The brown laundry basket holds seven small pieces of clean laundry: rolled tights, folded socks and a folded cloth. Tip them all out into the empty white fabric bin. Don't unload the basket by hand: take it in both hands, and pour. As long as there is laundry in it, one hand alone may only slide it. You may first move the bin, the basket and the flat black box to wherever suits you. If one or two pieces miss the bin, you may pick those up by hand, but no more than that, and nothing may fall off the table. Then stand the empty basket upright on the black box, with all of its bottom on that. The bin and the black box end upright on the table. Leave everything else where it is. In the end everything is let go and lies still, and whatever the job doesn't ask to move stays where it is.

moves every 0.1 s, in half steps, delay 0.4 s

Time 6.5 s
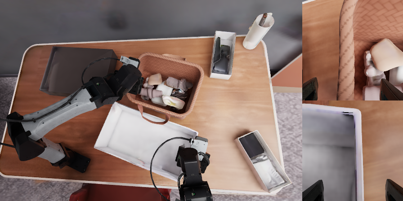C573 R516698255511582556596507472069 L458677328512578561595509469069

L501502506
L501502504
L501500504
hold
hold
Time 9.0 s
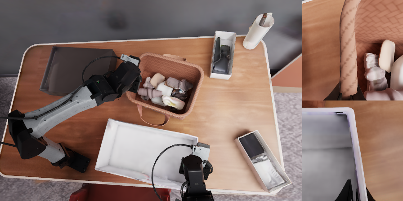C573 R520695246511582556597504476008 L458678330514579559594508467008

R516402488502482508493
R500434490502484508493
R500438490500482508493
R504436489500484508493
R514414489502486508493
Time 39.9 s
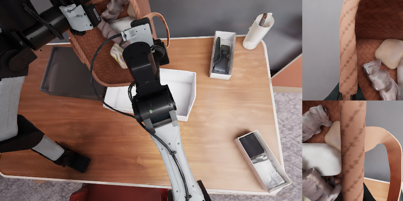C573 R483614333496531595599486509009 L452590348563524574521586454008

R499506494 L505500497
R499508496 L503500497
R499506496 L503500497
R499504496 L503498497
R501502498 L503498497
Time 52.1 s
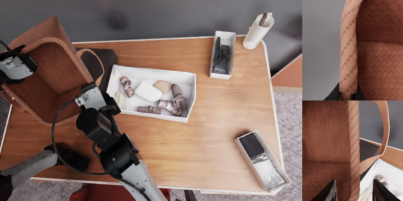C573 R439635298455538581589509545041 L392603325517540590527586456008

R631454498507526504500 L449546538478472458493
R629458497507526504500 L453550538475474456493
R628458495507526504500 L455556535475474454493
R628458493507526504500 L459562534473474455493
R627458491510526506500 L460568532471474453493
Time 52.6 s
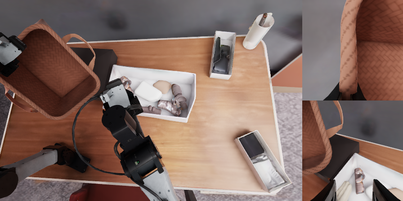C573 R458632298463540584593506537041 L378610335504548588553573457008

R627458489510528506500 L462572531469474454493
R624460487510528506500 L462578531466474452493
R622458488511528504500 L466588529464474453493
R622460486511528504500 L467596526462472451493
R595462486512524506500 L484580510468482460493
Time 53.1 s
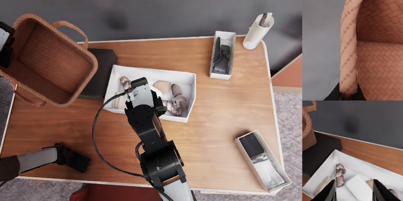C573 R476631298473541587596504528041 L366617345499555583576555464008

R593464484512524506500 L485580508469480462493
R595464484512524506500 L486582509466480461493
R589466485512522506500 L491572506469484464493
R593462484511524504500 L486588509467480465493
R590462481511524504500 L487600505465478463493
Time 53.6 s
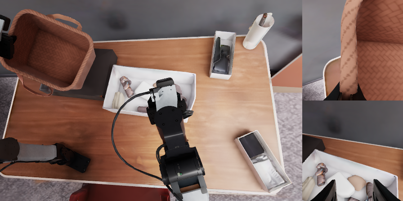C573 R491630297482541589598502519041 L357628353496565576590536474008

R588464482511524504500 L490594502467480465493
R588462480514524505500 L493594497470484470493
R581464479514524505500 L501590487476490475493
R576464480514522505500 L508584482480494478493
R570464482514522505500 L510586479481496480493
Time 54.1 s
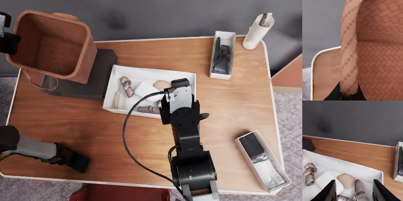C573 R502630296489542590599500512041 L351638360496573568596521483008

R564464483514520505500 L511570479483496481493
R559464482514518505500 L511552479486498485493
R558464482514518505500 L513542478489498486493
R555462481514518505500 L513544474489500486493
R555462481514518505500 L514548470486500485493
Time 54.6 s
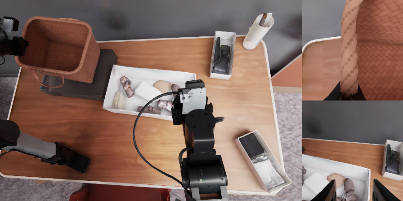C573 R510630295495541591600499506041 L349650362496577564598515488008

R555462481514518505500 L516548470485502487493
R555464481514520505500 L516550470485502489493
R549464480514518505500 L516546470483502490493
R545466481514516505500 L513544468484502491493
R543464482514516505500 L513542468482504492493
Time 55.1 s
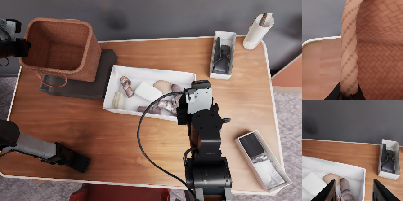C573 R514630295497541591600498504041 L349653363497576565599513490008

R541464482514516505500 L513542468482504492493
R539464483514516505500 L513540468482504492493
R539464483514516505500 L513540468482504492493
R534464486514514505500 L514540470482504492493
R521472495511510504500 L514534472484504493493
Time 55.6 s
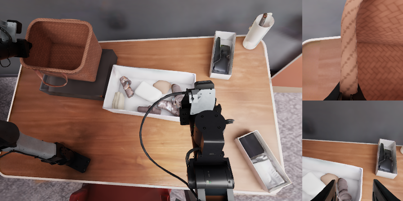C573 R515630295498541591600498504041 L349653363497575566599512490008

R513486501505506503500 L513526474486504495493
R507500504 L510516479489502496493
R503504503 L505506485494502499493
R501504504 L504506489494502499493
R501504504 L502506491
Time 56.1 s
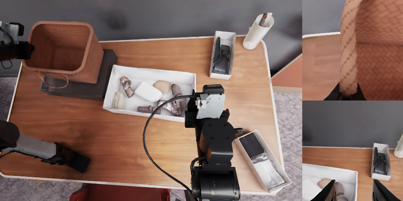C573 R519624292502536593600500498041 L350657360500578562599508489008

R499504504 L503506493
R499504504 L503506493
R499504504 L503506495
L501506496
L501504496
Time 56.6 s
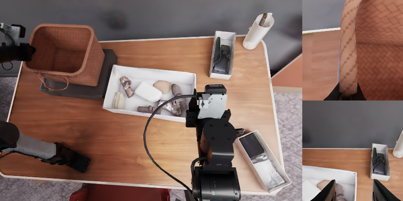C573 R520625292503536593600500497041 L351657359501579561599508488008

L501504496
L501504498
hold
R500496498
hold
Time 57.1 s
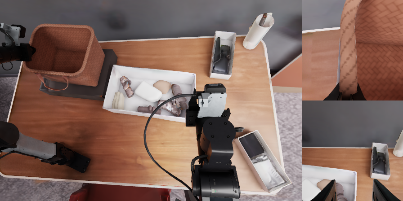C573 R520625293503536593600500497041 L351658359501579561599508488008

hold
hold
hold
L499502502500500500540
L499502502500500500540
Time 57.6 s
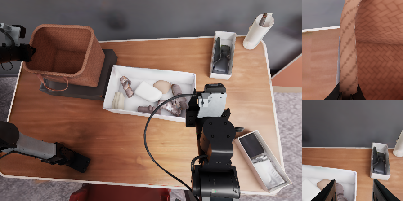C573 R520625293503536593600500497041 L351658359501580560599508488008

L498490500502498500530
L493474504507498503500
L491440490507498503500
L490410476509498502500
L488384458509496504500
L488378441507496503500
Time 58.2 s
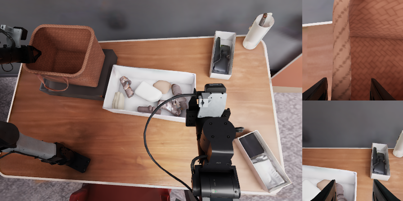C573 R520625293503536593600500497041 L352659356503582557599506487049

L493388436505496503500
L496400439
L496442458
L496476474
L493500489
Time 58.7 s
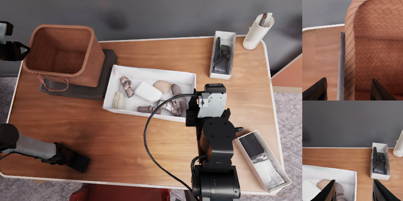C573 R520625293503536593600500497041 L351639350502580560599507487049

L492502500
L489498505
L488496509505498503500
L490496509507498503500
L492496508507498503500
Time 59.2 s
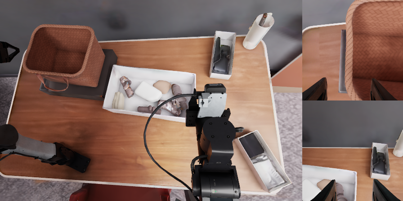C573 R520625293503536593600500497041 L352633343503581558599506487049

L496496507
L497490505
L499488502
L500492498
L500496498
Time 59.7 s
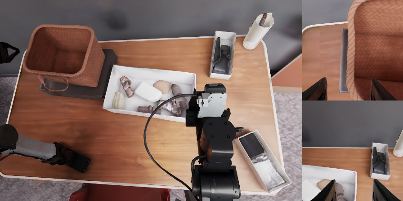C573 R520625293503536593600500497041 L351634344502581558599507487049

hold
hold
hold
hold
hold
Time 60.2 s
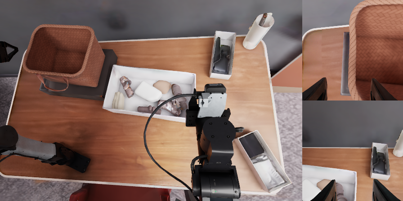C573 R520625293503536593600500497041 L351632345501579561599508488049

hold
hold
hold
hold
hold
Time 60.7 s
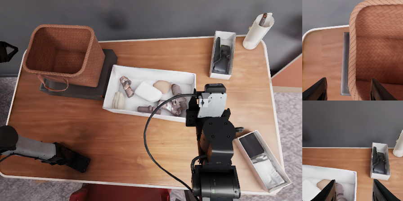C573 R520625293503536593600500497041 L351632345501579561599508488049

hold
hold
hold
hold
hold
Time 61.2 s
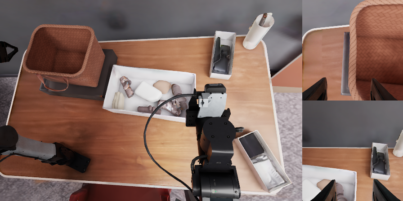C573 R520625293503536593600500497041 L351632345501579561599508488049

done
